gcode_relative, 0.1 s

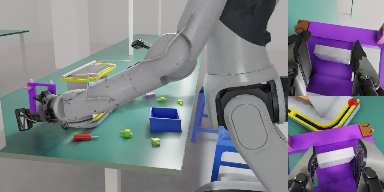R 405 -215 124, 66 64 -40, 59 -77 -25, 45. L 596 235 99, 86 -47 -21, 19 -9 98, 45. Camera -28 1159 452, 25 -92 -29, -97 -26 0

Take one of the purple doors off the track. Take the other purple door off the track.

T1 G91 G1 X-20.5 Y17.7 Z-7.2 A-3.1 B-2.7 C4.8 S0.0
T2 G91 G1 X0.0 Y0.0 Z0.0 A0.0 B0.0 C0.0 S0.0
